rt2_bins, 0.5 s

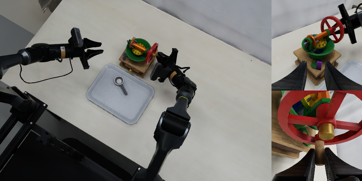R 483 -69 122, 47 78 -41, 64 2 77, 13. L 341 143 209, 70 -61 -37, -65 -76 0, 26. Camera -31 -272 1307, 26 17 -95, 54 -84 0

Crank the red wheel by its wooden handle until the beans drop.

0 128 129 128 128 130 128 178 128 128 128 128 128 128 188
